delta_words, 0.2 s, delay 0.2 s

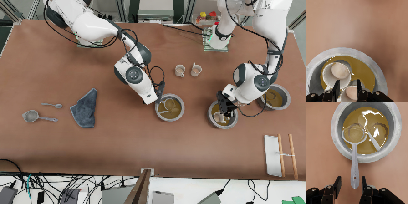R -6 873 339, 20 97 12, -27 17 -95, 42. L 428 915 260, -7 100 -6, -6 5 100, 35. Camera 1037, 0 95 32, 100 0 0

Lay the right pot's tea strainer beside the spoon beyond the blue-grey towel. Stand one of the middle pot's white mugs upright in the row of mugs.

R left 1 down 20 ccw 2 open 1 L left 3 down 21 tipaway 0 close 1
